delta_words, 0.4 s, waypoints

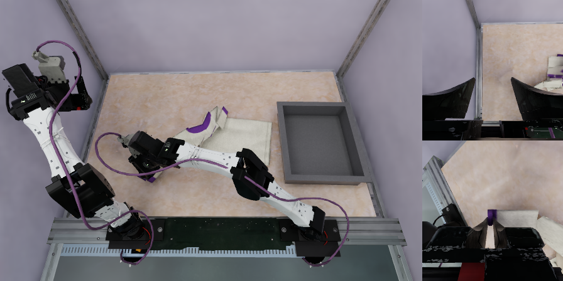R -279 873 361, -67 73 10, 44 30 85, 11. L -464 649 534, 0 59 81, 100 -1 0, 89. Camera 947, -3 87 50, 100 3 0

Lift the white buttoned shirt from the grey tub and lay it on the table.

R left 10 down 20 near 39 tipaway 7 ccw 9 tipright 5 close 11 L right 0 tipaway 0
